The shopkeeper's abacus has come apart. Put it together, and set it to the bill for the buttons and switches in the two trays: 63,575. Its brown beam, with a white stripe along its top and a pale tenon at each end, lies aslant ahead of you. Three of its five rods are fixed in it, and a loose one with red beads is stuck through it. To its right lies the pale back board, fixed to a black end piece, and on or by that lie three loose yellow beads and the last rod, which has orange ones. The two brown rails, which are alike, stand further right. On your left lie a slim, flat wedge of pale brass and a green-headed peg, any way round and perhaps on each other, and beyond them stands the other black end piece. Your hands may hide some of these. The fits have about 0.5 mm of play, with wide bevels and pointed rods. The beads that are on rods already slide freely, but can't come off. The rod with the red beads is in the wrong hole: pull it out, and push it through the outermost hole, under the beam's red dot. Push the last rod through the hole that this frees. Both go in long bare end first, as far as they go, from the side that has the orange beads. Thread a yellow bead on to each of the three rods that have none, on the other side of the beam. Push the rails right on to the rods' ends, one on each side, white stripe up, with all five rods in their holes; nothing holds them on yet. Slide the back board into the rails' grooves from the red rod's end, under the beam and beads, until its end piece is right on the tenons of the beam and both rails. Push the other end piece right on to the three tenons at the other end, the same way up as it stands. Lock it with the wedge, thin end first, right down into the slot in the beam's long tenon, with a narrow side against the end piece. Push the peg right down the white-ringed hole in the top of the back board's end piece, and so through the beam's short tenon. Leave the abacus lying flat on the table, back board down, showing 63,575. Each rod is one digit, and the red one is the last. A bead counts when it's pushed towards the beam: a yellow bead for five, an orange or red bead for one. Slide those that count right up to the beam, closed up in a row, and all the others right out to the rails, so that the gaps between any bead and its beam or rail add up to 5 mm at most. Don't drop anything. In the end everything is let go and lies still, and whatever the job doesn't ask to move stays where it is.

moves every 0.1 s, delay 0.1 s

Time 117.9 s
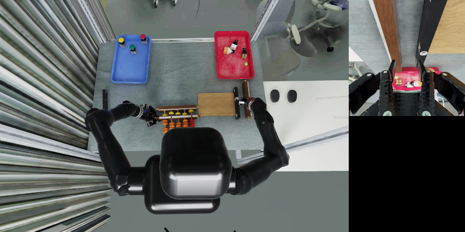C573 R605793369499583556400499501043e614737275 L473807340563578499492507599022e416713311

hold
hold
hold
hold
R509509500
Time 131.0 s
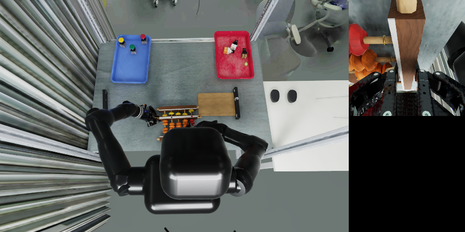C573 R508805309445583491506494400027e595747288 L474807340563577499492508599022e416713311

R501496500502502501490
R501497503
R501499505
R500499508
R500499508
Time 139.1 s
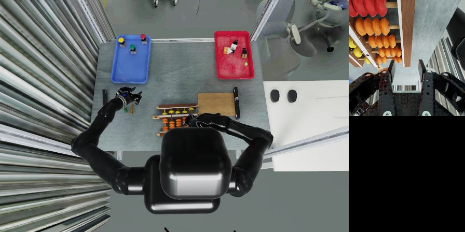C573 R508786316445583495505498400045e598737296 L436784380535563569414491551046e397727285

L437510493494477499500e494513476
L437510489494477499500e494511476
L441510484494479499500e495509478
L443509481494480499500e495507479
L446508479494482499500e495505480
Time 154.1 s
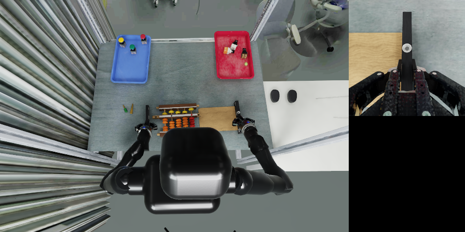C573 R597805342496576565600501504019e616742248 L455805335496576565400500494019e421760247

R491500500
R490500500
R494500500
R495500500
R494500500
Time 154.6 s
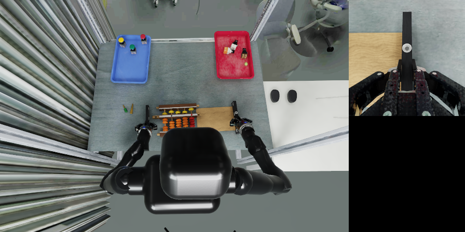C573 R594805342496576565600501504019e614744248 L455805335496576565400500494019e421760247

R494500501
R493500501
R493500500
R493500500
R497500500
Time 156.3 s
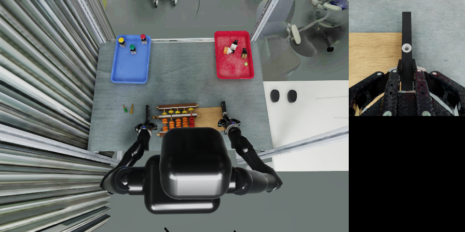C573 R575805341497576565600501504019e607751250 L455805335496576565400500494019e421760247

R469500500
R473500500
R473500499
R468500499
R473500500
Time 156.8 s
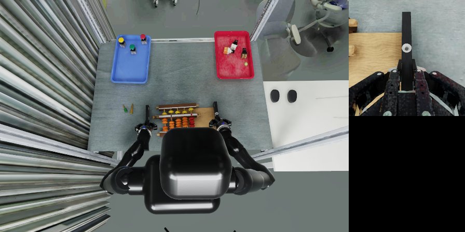C573 R560805341497576565600500504019e600756254 L455805335496576565400500494019e421760247

R474500500
R469500499
R474500500
R478500500
R480500500e479511498
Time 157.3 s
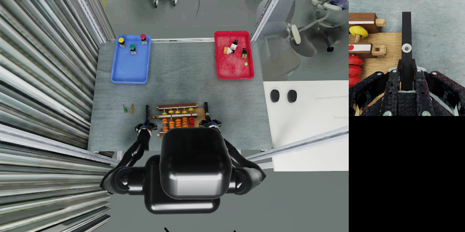C573 R547805340497576565600501504019e592761257 L455805335496576565400500494019e421760247

R484500500e481510495
R488500500
R489500501
R492500501
R494500501e489505495
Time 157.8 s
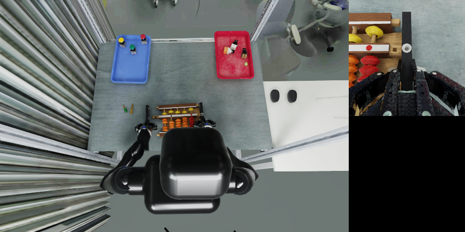C573 R540805340496576565600501505019e585764256 L455805335496576565400500494019e421760247

R493500501e486506494
R493500500
R496500500
R496500500
R494500501
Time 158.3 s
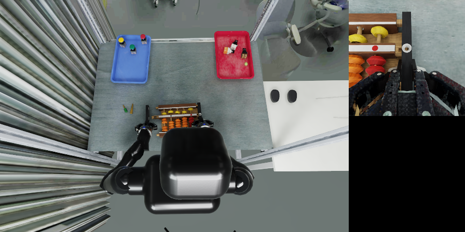C573 R537805340496576565600501504019e581766255 L455805335496576565400500494019e421760247

R493500501e489504496
R494500501e489504495
R498500500
hold
hold
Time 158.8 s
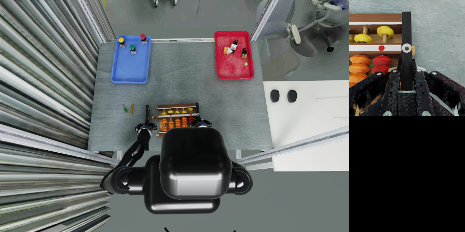C573 R534805340496576565600501505019e578767255 L455805335496576565400500494019e421760247

hold
L504500500
L508500500
L510501499
L510501499
L511501500e515506497
L512500500e517507497
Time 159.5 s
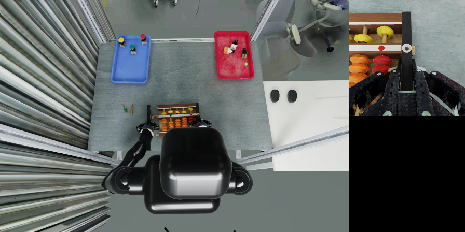C573 R534805340496576565600501505019e578767255 L458805336496576565400499495019e424761247

L512501498
L511501499
L513501499
L514500500
L514499500
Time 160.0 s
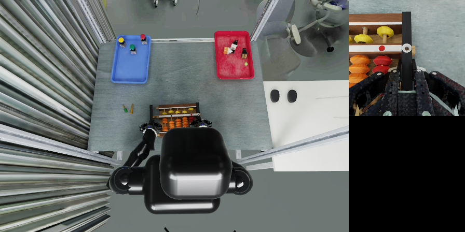C573 R535805340497576565600501504019e578767254 L462805336494576564400498493019e429763247

L515498500e515505498
L513498501e516505497
L514499500
L512499500
L512499500
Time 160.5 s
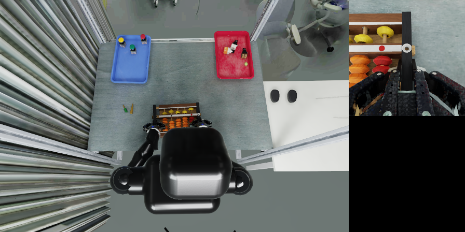C573 R535805340497576565600501504019e578767254 L467805336495576564400499494019e434765247

L511499501
L511499501
L513498500e514503498
L511498500e514503497
L508499500
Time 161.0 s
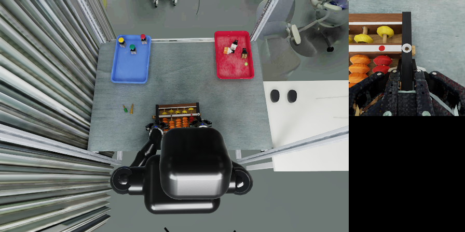C573 R535805340497576565600501504019e578767254 L470805336495576564400499494019e437766248

L505499500
L505498500
L505498500
L505498500
L505498500
L505498500
L505498500
R499495500 L504494500
R499491500 L503489500
R495489503 L500487503
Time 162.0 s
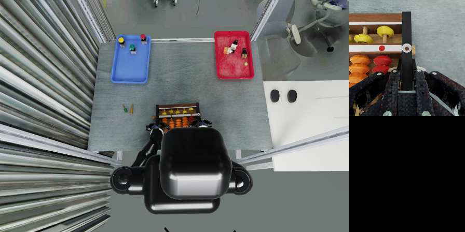C573 R535804339497577564600501504019e577767255 L471804335495577563400499494019e437766248

R492489506 L496487507
R483492510501501501490 L487491513
R476495513501502501490e471506508 L480494517502502499490
R472496514e467505509 L476495519
R472497513501502501490 L476496518501502500490
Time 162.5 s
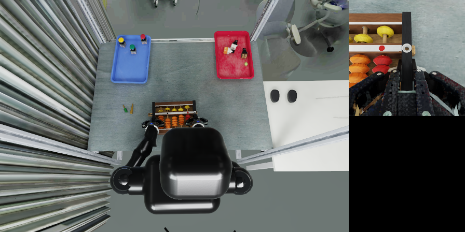C573 R526803343498577564600501502019e569768259 L462802341497577564400500495019e432764250

R473496514501502501490 L477496518501503500490
R473497514501502501490 L477496518
R474496513 L478496517502502500490
R478496511501502500490 L482496515
R482496510 L486497512
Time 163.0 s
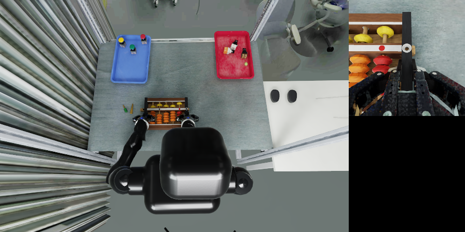C573 R514803349500577564600501499019e557768265 L450802348499577564400499498019e425762254

R486497508 L490498511501501499490
R488498507502501501490 L492498509
R490498506 L494498507501502500490
R494498504 L498498505
R497500503 L500500503
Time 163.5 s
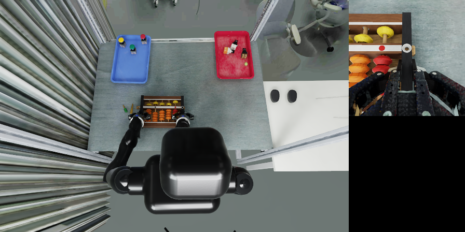C573 R509803351500577564600501498019e551768267 L445802351499577564400499500019e422761256

R499502503 L501503502
R500502502 L502503501
R500502502 L502503501
R501503502 L502505501
R501503501 L502504500
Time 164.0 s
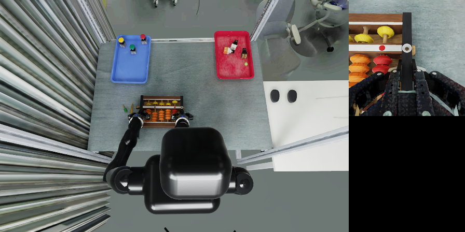C573 R508805351500576565600502498019e551768267 L444804352500576565400499500019e422761256

R501502501e503499504 L502502500
R502501501e503499504 L503501500
R502501500 L503500500
R502501500 L503499500
R502501500 L503499500
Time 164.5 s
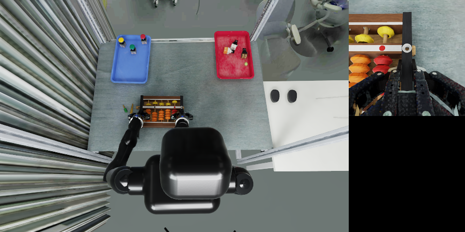C573 R508805351500576565600502498019e551767268 L444805352500576565400499500019e422761256

R502501500 L503499500
R502501500 L503499500
L502499500
R502501500499501500514 L502499500500500500514
R503501500499501500510 L501499500500500500510
R502485500500501500508 L501482500500500500508
R501468500 L499467500
R504463502 L492467504500497500500
R511467503 L487475505498494500500
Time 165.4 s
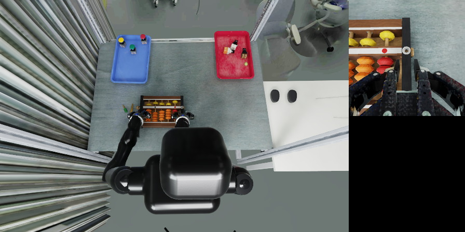C573 R509798351501577564600502497028e553767269 L445797352501577564400501500029e421760258

R523479502503499500500 L483489507495491500500
R532488502504499500500 L480499509494489499500
R534496499503500499500 L481504508493489499500
R534495500e521502486 L482504508493490499500
R535496499502500500500e522501485 L481504509493489499500
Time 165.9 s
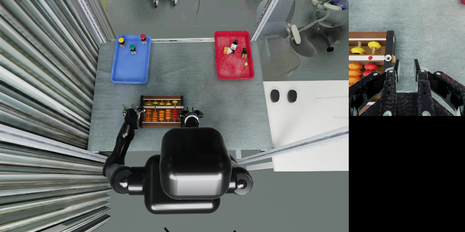C573 R524790351500574568600501499028e566767268 L437794355492584554402502482029e421758266

R534496499503501500500 L481505508493489499500
R535496499 L482505508493489499500
R536495499502500499500 L481505507493488499500
R535495500503500499500 L482504508494489498500
R534496499503500500500 L481504508493489498500
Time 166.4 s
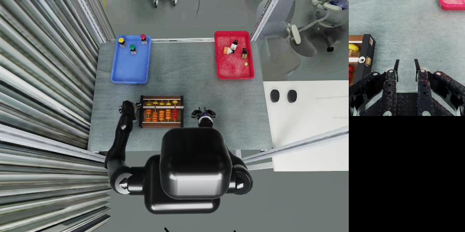C573 R540788351500571570600501499028e577766262 L430796359486590542406502465029e423757274

R535495499503500500500 L481505507492488499500
R533496499 L483504507494489499500
R520497499 L489502505496494499500e497492512
R516497499502500499500 L495501501498497500500e495495505
R516497500 L495500499
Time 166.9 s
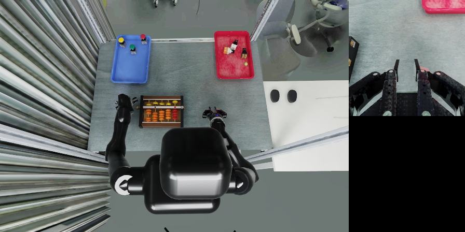C573 R554787351500569573600501499028e587763257 L424798362484594531412501452029e423753281

R517498499 L496501499
R513497500 L496501499
R510497500501499500500 L496501499
R508498500 L497501499
R508498500 L498501499
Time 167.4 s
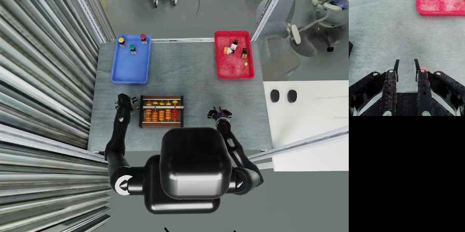C573 R561786351499568574600501500028e592761255 L423798362483594530413500451029e423753282

R507498500501500499500
R507498500
R506498500
R504498500
R501498500
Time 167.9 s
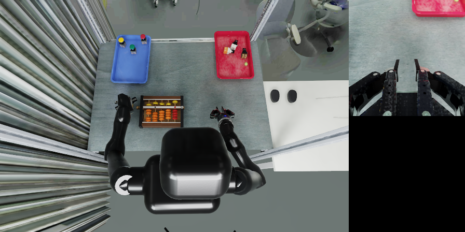C573 R564785351500567574600500500028e594760254 L423798362482594530413499451029e423753282

hold
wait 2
L499502499
L497504497
L497505496
L497505497
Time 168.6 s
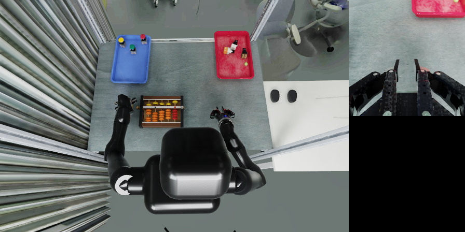C573 R564785351500567574600500500028e594760253 L422799361482594530413499451029e423753281

L497505497
L496506497500499499500
L496506497
L497505497
L498505497
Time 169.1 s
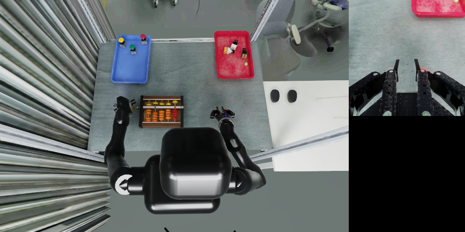C573 R564785351500567574600500500028e594760253 L420802359482594530413499450029e422754279

L497505497500499500500
L497505497
L497505497
L498506497
L497506497
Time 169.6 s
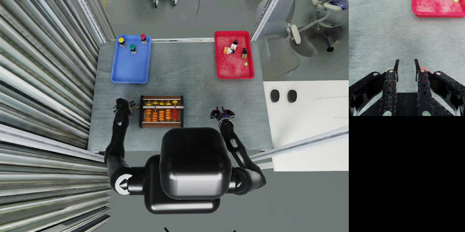C573 R564785351500567574600500500028e594760253 L418805358481594530414499449029e422755277

L497506496500499499500
L498505496
L499503498
L500504500
L501506501
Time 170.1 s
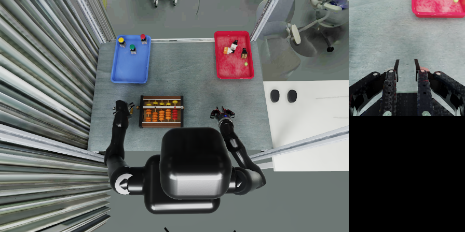C573 R564785351500567574600500500028e594760253 L417807356481594529414499448029e422755276

L502507500
L503507500
L502505500
L502504500
L502503501
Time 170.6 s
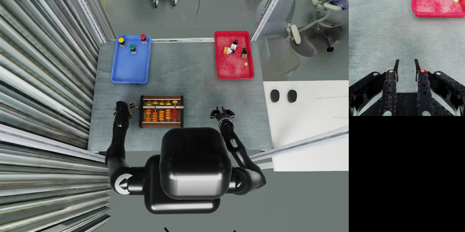C573 R564785351500567574600500500028e594760253 L417810356481594529414499448029e423756276

L503503500
L503502501
L502503501
L502504500
L500500500500500500500
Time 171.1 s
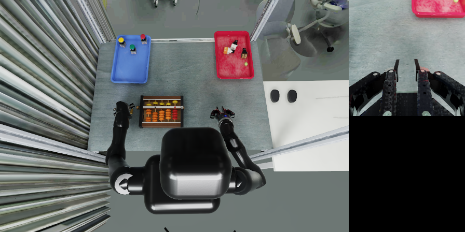C573 R564785351500567574600500500028e594760253 L416811357481593530414499448029e423756276

L500500500
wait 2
L500499500
L500498500
L500499500500500500472
L501499501501500500472
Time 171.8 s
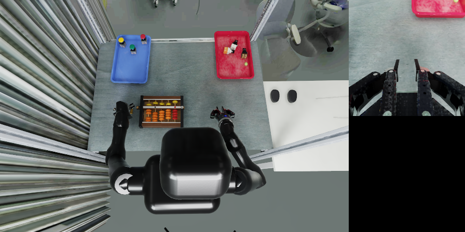C573 R564785351500567574600500500028e594760253 L416811356481594530414499448023e423756276

L501499501501500500484
L501499500500500500484
L501499501500500500484
hold
hold
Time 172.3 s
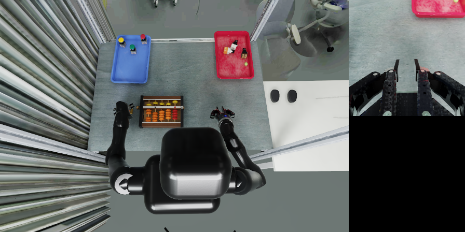C573 R564785351500567574600500500028e594760253 L416811357481594530414499448017e422755276

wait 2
L500482500
L500465500
L497457502
L498458502
L512469502504501498490
L525479502507502496490
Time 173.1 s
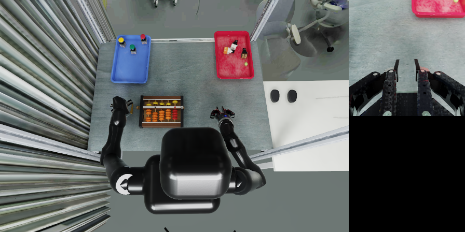C573 R564785351500567574600500500028e594760253 L419792357483593532414502449017e419753277

L519492499504501497490
L522498499504501496490
L531498499506502494490
L535499499506503493490
L534499499506502494490
